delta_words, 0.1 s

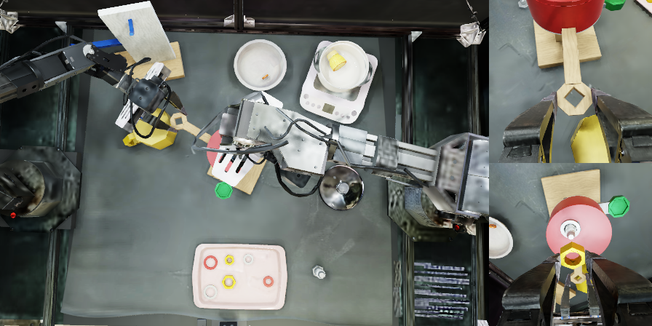R 2 623 87, -1 100 1, -52 0 -86, 24. L -139 745 157, 64 65 -41, -53 -1 -85, 36. Camera 860, 1 100 9, 100 -1 0

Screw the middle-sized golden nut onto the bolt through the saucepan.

R down 9 tipaway 0 close 24 L right 0 close 36
